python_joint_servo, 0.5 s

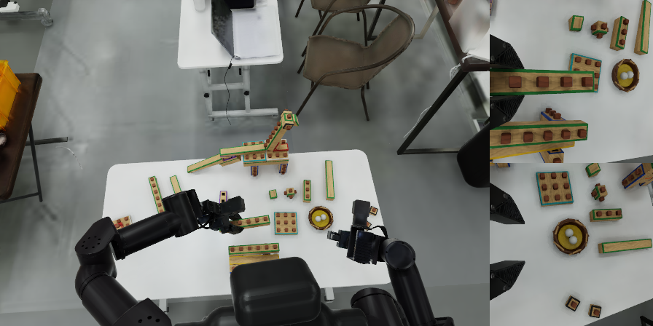R joints 18 -35 -14 -128 -111 65 -75, 311 -299 231, 34 -1 -94, -23 -97 -8, 47. L joints -64 45 -93 -103 38 38 -27, 398 50 174, 4 -49 -87, -100 -8 0, 31. Camera 7 38 1464, 45 -2 -89, -7 -100 -1
right.servo_j([0.320, -0.603, -0.248, -2.225, -1.942, 1.131, -1.309])
right.gripper.move(0.047)
left.servo_j([-1.124, 0.783, -1.618, -1.805, 0.664, 0.661, -0.466])
left.gripper.move(0.031)

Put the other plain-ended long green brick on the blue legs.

left.servo_j([-1.085, 0.862, -1.628, -2.059, 0.696, 0.762, -0.336])
left.gripper.move(0.000)
